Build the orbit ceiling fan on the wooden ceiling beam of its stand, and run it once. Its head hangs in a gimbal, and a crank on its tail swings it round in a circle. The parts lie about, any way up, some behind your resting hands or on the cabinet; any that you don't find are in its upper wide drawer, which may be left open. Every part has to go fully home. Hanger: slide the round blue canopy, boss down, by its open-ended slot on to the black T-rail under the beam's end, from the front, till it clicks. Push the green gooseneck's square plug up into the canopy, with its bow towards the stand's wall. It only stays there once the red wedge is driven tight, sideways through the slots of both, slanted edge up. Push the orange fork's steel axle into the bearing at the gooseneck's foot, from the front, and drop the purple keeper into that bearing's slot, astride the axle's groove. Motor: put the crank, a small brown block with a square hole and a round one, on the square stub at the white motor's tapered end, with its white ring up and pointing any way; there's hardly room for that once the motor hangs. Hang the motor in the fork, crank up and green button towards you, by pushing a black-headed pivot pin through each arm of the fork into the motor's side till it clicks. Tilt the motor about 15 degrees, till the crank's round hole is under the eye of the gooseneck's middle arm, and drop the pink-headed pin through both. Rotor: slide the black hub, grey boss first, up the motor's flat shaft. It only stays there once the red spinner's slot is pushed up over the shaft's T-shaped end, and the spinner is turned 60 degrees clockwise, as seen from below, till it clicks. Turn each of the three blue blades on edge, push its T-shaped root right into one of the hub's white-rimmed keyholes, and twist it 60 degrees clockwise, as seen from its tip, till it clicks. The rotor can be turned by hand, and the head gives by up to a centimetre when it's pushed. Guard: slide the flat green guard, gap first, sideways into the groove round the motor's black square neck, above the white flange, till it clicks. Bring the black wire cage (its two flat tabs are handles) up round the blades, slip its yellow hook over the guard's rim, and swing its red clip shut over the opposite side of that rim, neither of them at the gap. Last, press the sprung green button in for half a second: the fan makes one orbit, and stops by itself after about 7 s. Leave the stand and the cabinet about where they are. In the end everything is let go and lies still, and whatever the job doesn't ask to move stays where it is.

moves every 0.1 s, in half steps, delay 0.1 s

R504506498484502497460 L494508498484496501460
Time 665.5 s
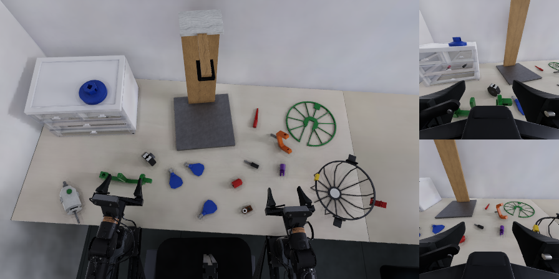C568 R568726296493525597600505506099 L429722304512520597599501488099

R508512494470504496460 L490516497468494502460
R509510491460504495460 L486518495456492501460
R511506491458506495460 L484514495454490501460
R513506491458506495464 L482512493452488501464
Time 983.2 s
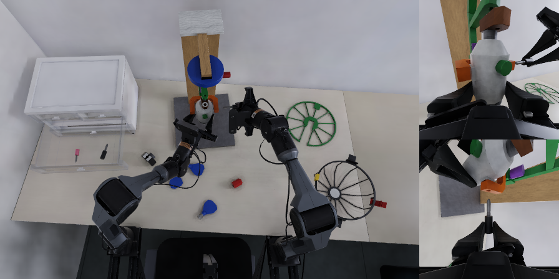C568 R527703364466567566494429570015 L498710363542500591591498458058

R488500499 L500496500
R484500499 L500494500498502500500
R484500499498502500500 L498494500
R490500499 L500494500
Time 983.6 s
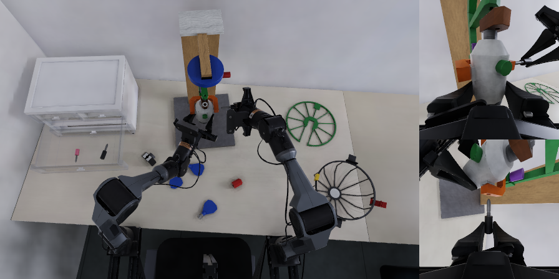C568 R525702364466567566495429570016 L498711363542501591591499458058

L500494498
L502494498
R502504498 L502494498
R502504496 L502494498
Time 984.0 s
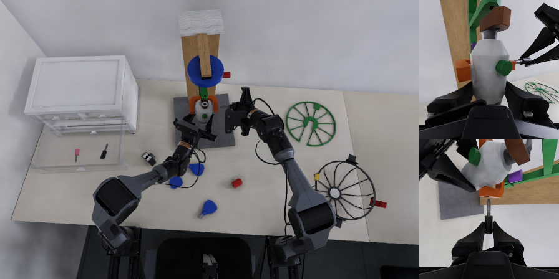C568 R524702364467567566495429570016 L498711363542501591591499458058

R502502496 L500494498
R502502498 L500494498
R502502498 L500494498
R502504496 L500494498
R502504496 L500494498
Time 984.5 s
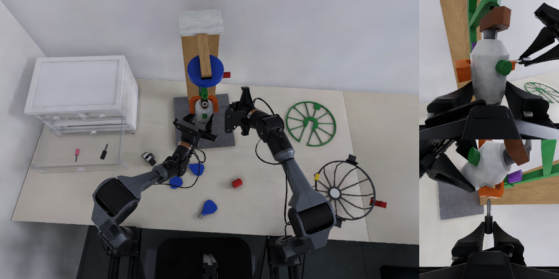C568 R524702364467567566495429570016 L498710363542502591591498458058

R502504496 L502496498
R502504496 L500498500
R502504496
R502504496
R502506494
R502506494
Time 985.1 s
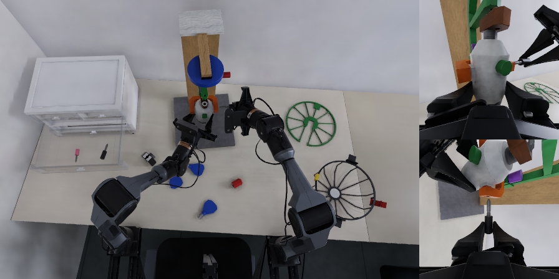C568 R524702364467567566495429570016 L498710363542501591591498458058

R502506496
R502506496
R502506496
R502506496
R502506496
R502504496
hold
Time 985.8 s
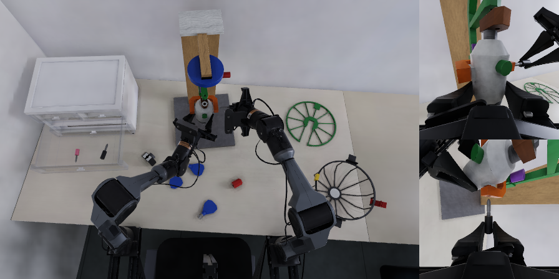C568 R524703364467568565495430571016 L498710363542501591591498458058

hold
R500494500
R500494500
R500494500
R500494500
R500494500
R500494500
R500496500
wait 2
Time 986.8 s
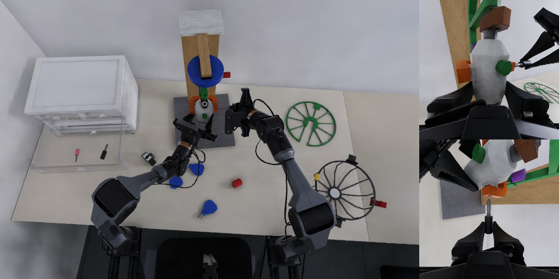C568 R524703364467568565495430571016 L498710363542501591591498458058

R500496502
R502494504
R502494502
R502494502
R502496502
R502496502
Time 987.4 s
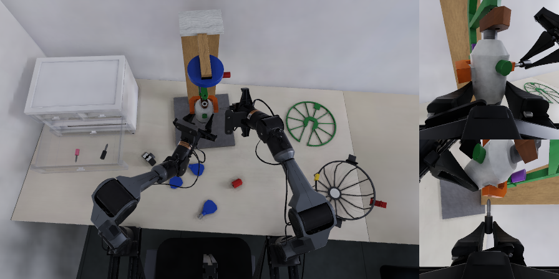C568 R524703364467568565494430571016 L498710363542501591591498458058

R502496502
R502496502
R502496502
R502496502
R502496502
hold
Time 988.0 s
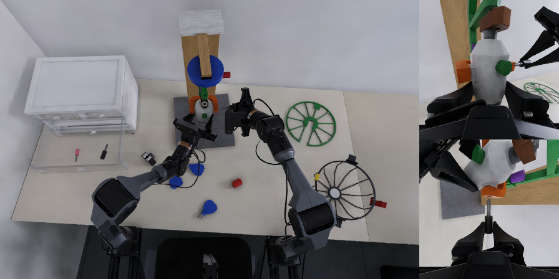C568 R524703364467568565494429571016 L498710363542501591591498458058

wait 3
R494502500
R488502499
R482502499
R480504499
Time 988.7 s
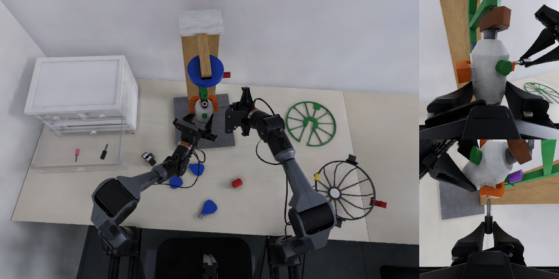C568 R524702364466567566496429571016 L498710363542501591591498458058

R478506499498498502500
R476510500
R476514500498496504500
R476512498
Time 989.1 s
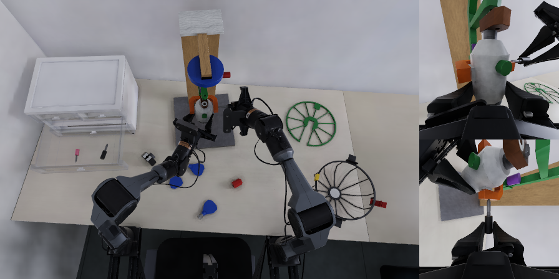C568 R523701364466567566496429570016 L498710363542501591591498458058

R478512497
R478512497
R478512497
R478512497
R478512497
R478512497
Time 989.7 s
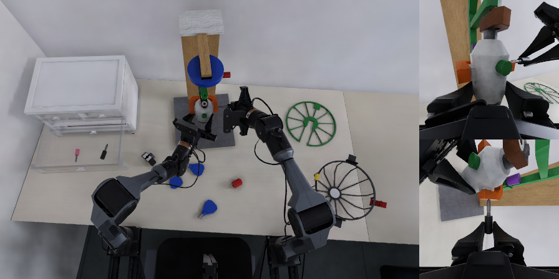C568 R523701364466567566496429570016 L498710363542501591591498458058

R480510497
R482510497
R480508495
R482510495
R482510495
R482510495
R480508495
R482508495
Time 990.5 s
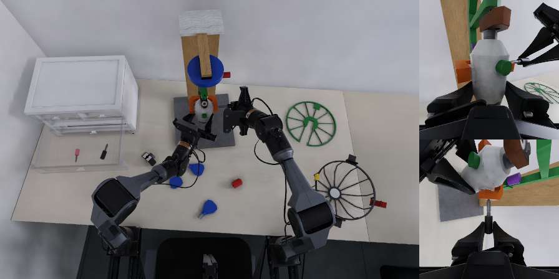C568 R523701364466567566496429570016 L498710363542501591591498458058

R482508495
R482508495
R482508495
R490508497498498500500
R498508498 L498500500
R502508498498500498500
R508508500
R514508499
R518508501498500496500
R518506501
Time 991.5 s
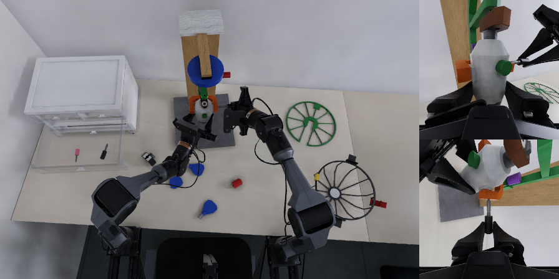C568 R523702364465567566497429570016 L498710363542501591591498458058

R524506500
R530506500
R534506502
R534504502500504494500
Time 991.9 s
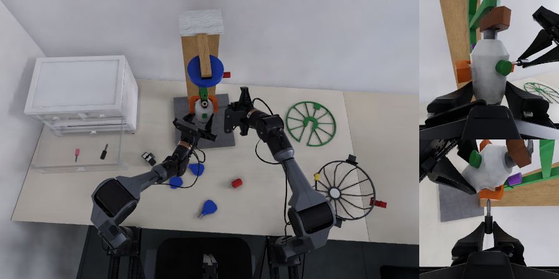C568 R523702364464567565496429570016 L498710363543501590590498457058

R532502502500504494500
R532500504500506496500
R532496504500506496500
R532496504500506496500
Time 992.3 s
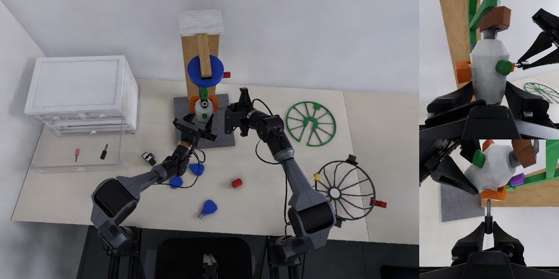C568 R523703364464567564495429571016 L498710363543501590590498457058

R532496504500506496500
R532496504500506496500
R532496504500506496500
R526496502
R518496499
R510496499
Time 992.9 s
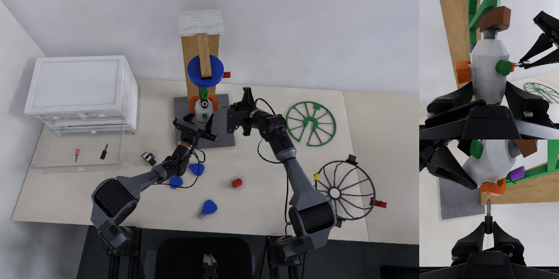C568 R526703365466568565496430571016 L498710363543501591591498458058

R506494498
R506496498
R506496498
R506496500
R506496500
R506496500
R506496498
R506496498
R504496500
R504496500
R504498500
R504496500
R504496500
R504496500
R504496500
R502496500
R502496500
hold
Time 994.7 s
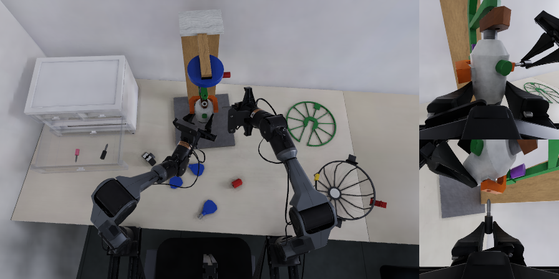C568 R526703364466568565495430571016 L498710363542501591591498458058

hold
R496496498
R490496497
R484496495
R478496495
